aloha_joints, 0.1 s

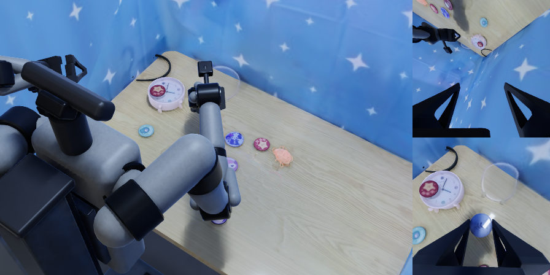R joints -11 3 -34 -104 8 69 -3, 511 74 82, 49 41 -77, 64 -77 0, 43. L joints -161 160 -122 -141 -40 -62 -74, 197 269 341, 76 3 -65, -37 83 -41, 90. Camera -330 -496 1177, 52 35 -78, 56 -83 0
[-2.816, 2.794, -2.138, -2.463, -0.699, -1.089, -1.288, 0.99, -0.197, 0.048, -0.593, -1.824, 0.141, 1.206, -0.057, 0.48]

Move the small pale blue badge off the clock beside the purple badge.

[-2.816, 2.794, -2.138, -2.463, -0.699, -1.089, -1.288, 0.99, -0.220, 0.076, -0.567, -1.775, 0.140, 1.154, -0.100, 0.00]
